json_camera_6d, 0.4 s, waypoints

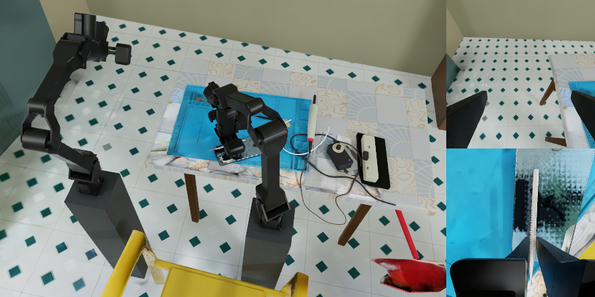R 10 -15 1354, 2 58 81, 37 75 -55, 5. L -363 -317 1273, 16 -25 95, 98 18 -12, 86. Camera 1148, 0 -57 -82
{"right": {"position": [0.010, -0.015, 1.354], "rotation": [0.928, -0.311, 0.204, 0.371, 0.750, -0.548], "gripper": 0.005}, "left": {"position": [-0.363, -0.317, 1.273], "rotation": [0.139, -0.951, -0.275, 0.977, 0.177, -0.120], "gripper": 0.086}}

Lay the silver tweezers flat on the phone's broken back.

{"right": {"position": [0.020, -0.012, 1.353], "rotation": [0.929, -0.312, 0.201, 0.370, 0.751, -0.546], "gripper": 0.000}, "left": {"position": [-0.363, -0.317, 1.273], "rotation": [0.139, -0.951, -0.274, 0.977, 0.178, -0.120], "gripper": 0.086}}
